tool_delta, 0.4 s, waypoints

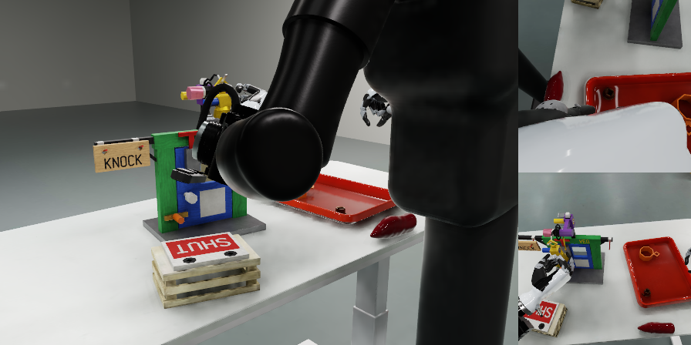R 269 176 1114, -49 76 -42, -65 0 76, 21, tips -29 107 192, -37 160 215, -42 112 160, -63 117 152, -84 123 145. L -71 123 896, -68 6 73, 73 1 68, 48, tips 22 111 189, 22 194 197, 32 129 148, 54 134 141, 75 138 136. Camera 391, 0 25 97, 100 0 0

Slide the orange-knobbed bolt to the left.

R500500500500500500505t500501500i500499500 L500499492500500500506t500501500i500500500
